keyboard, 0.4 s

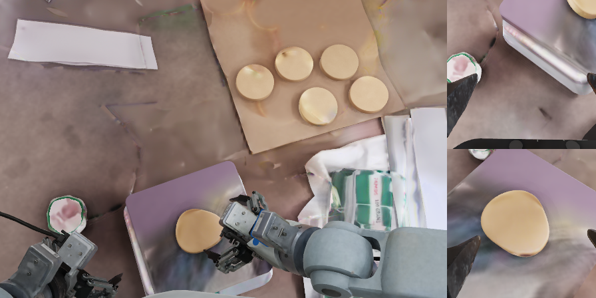R -11 1023 174, -57 77 29, 46 0 89, 101. L -213 983 113, 27 88 39, 82 0 -57, 101. Camera 1192, 0 96 30, 100 0 0

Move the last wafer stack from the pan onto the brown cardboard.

R> a3 r1 s12
